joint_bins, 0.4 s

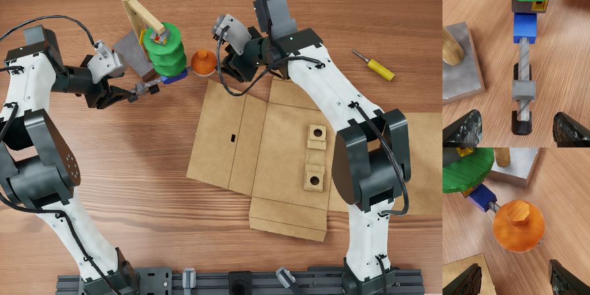R joints 22 126 105 -33 -30 -32, 487 26 134, 31 66 -68, 89 -45 -3, 52. L joints 17 125 98 -59 46 83, 446 268 103, 27 -64 -72, -92 -39 0, 47. Camera 20 2 890, 32 4 -95, -1 -100 -5

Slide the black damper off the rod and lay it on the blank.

128 140 144 123 125 125 137 128 127 127 129 128 127 126
